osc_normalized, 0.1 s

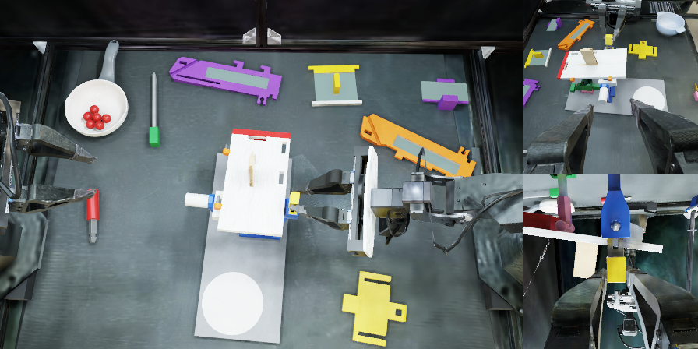R 42 -64 181, 10 91 -40, -99 10 0, 18. L 29 203 304, 7 -87 -49, -100 -9 1, 36. Camera -173 -23 868, 35 2 -94, 2 -100 -1

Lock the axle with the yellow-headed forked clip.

[-0.006, -0.005, -0.007, -0.020, -0.007, 0.008, 1.00, 0.000, 0.000, 0.000, 0.000, 0.000, 0.000, -0.24]
